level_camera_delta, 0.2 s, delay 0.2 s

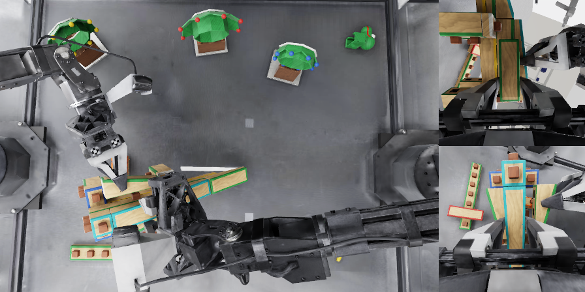R -120 526 -64, -67 74 10, -13 -26 96, 31. L -164 527 -12, 35 35 -87, 44 -88 -18, 31. Camera 712, 1 100 9, 100 -1 0

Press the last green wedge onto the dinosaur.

R500500500500500500469 L500505500500500499469
